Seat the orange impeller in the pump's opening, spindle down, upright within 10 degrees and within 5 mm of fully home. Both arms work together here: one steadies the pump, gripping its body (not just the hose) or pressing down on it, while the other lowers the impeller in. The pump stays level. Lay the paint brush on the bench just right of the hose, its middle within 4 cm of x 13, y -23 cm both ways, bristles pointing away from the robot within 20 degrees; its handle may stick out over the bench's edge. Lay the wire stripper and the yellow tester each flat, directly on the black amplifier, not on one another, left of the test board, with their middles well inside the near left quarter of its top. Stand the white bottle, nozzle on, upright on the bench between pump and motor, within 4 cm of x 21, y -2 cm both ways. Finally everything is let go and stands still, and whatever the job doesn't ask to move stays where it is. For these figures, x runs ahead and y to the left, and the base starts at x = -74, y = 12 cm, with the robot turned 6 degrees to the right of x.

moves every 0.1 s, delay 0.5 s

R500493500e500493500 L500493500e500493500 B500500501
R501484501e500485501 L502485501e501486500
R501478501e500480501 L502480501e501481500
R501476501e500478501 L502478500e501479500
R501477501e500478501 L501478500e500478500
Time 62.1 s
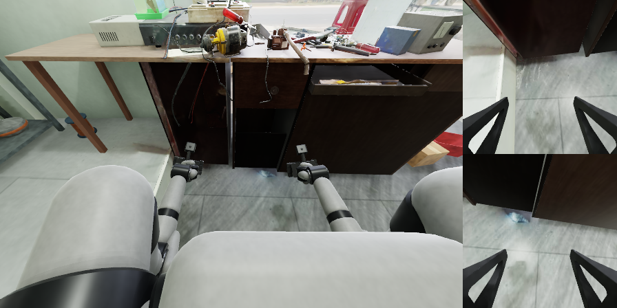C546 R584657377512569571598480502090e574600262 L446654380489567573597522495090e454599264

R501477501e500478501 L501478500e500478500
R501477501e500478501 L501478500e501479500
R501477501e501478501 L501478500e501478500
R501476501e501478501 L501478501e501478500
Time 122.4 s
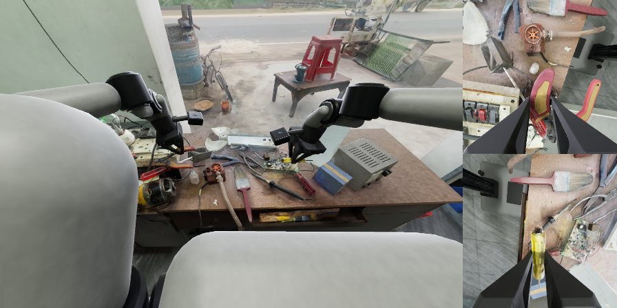C546 R548596332482598496483501599015e610518269 L457594343520598506527500404029e411522264

B503519508
B503519508
B504519507
B504519508
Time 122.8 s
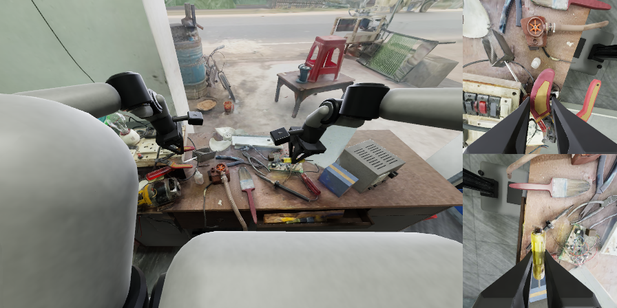C546 R548596332482598496483501599015e610518269 L457594343520598506527500404029e412522264

B504519508
B504519508
B504519508
B504519508
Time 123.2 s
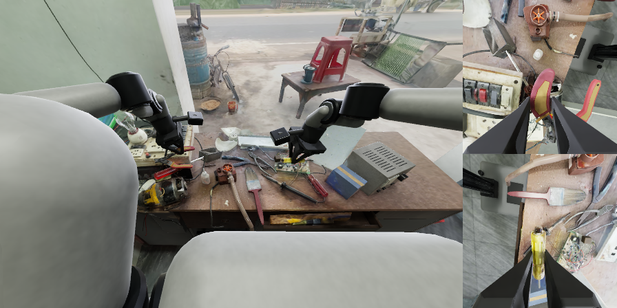C546 R548596332482598496483501599015e610518269 L457594343520598506527500404029e412522264

B504519508
B504519508
B504519508
B503519508
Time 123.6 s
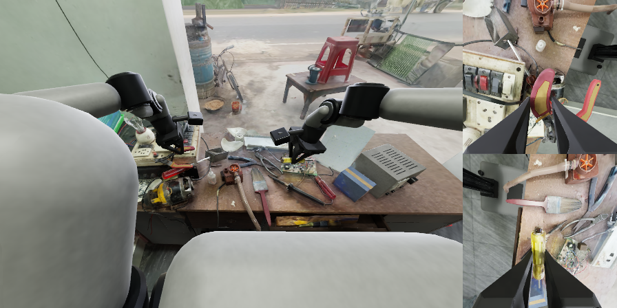C546 R548596332482598496483501599015e610518269 L457594343520598506527500404029e412522264

B503519508
B503518507
B504518508
B504518508
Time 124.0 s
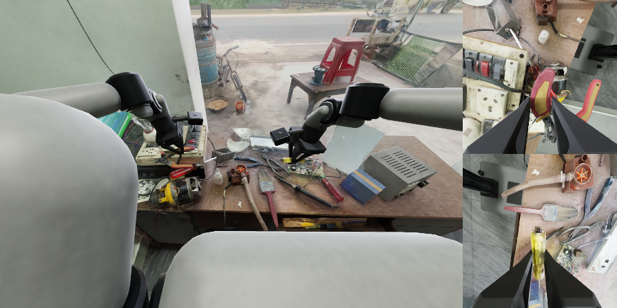C546 R548596332482598496483501599015e610518269 L457594343520598506527500404029e412522264

B504519508
B504519508
B504519508
B504519508
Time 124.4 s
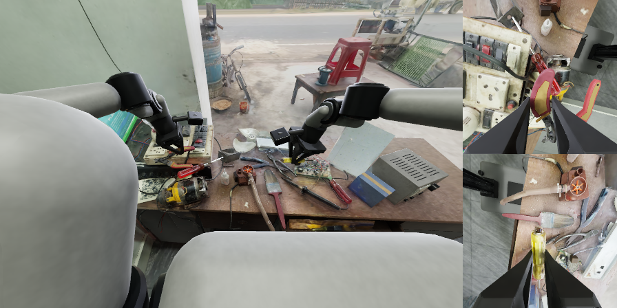C546 R548596332482598496483501599015e610518269 L457594343520598506527500404029e412522264

B504519508
B504519508
B504519507
B504519507
